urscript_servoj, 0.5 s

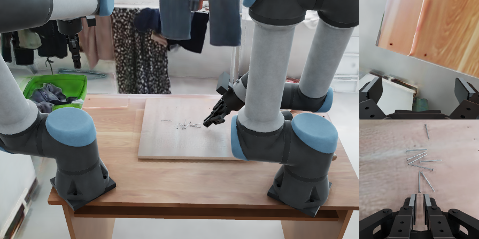R joints -245 -93 161 -159 -52 -89, 268 -56 46, 10 61 -78, 99 -15 0, 10. L joints -142 -106 125 -109 -90 62, 369 391 210, 0 0 -100, -94 -34 0, 85. Camera -791 -2 837, 80 3 -60, 4 -100 0
servoj([-4.2696, -1.6154, 2.8014, -2.7698, -0.8996, -1.5506]) # right
rq_move(225) # right
servoj([-2.4717, -1.8528, 2.1852, -1.9068, -1.5755, 1.0866]) # left
rq_move(1) # left

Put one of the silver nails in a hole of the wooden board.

servoj([-4.2696, -1.6162, 2.8014, -2.7672, -0.9001, -1.5507]) # right
servoj([-2.4359, -1.8478, 2.1776, -1.9016, -1.5757, 1.1251]) # left
rq_move(0) # left
